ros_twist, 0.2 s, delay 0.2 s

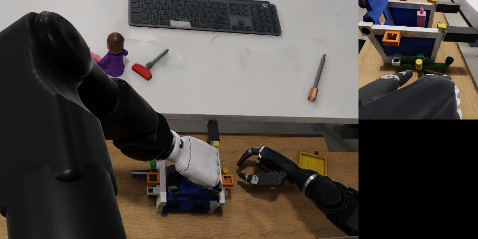R 431 -67 -63, 0 87 -50, 100 3 6, 19, tips -22 94 166, -23 135 174, -27 102 120, -46 104 116, -64 103 111. L 336 53 6, -9 -4 -99, 0 -100 4, 64, tips -7 78 167, -6 156 177, 7 99 121, 26 105 118, 44 109 116. Camera 8 192 713, 57 -13 -81, -2 -99 14

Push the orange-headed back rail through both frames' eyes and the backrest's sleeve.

right_twist: {linear: {x: 0.000, y: 0.000, z: 0.000}, angular: {x: 0.00, y: 0.00, z: 0.00}}
right_gripper: {position: 0.023}
right_thumb: {thumb_x: 0.000, thumb_y: 0.000, thumb_z: 0.000}
right_index: {index_x: 0.000, index_y: 0.000, index_z: 0.000}
right_middle: {middle_x: 0.000, middle_y: 0.000, middle_z: 0.000}
right_ring: {ring_x: 0.000, ring_y: 0.000, ring_z: 0.000}
right_little: {little_x: 0.000, little_y: 0.000, little_z: 0.000}
left_twist: {linear: {x: -0.001, y: -0.002, z: -0.002}, angular: {x: 0.00, y: 0.01, z: -0.01}}
left_gripper: {position: 0.019}
left_thumb: {thumb_x: 0.000, thumb_y: 0.000, thumb_z: 0.000}
left_index: {index_x: 0.000, index_y: 0.000, index_z: 0.000}
left_middle: {middle_x: 0.000, middle_y: 0.000, middle_z: 0.000}
left_ring: {ring_x: 0.000, ring_y: 0.000, ring_z: 0.000}
left_little: {little_x: 0.000, little_y: 0.000, little_z: 0.000}
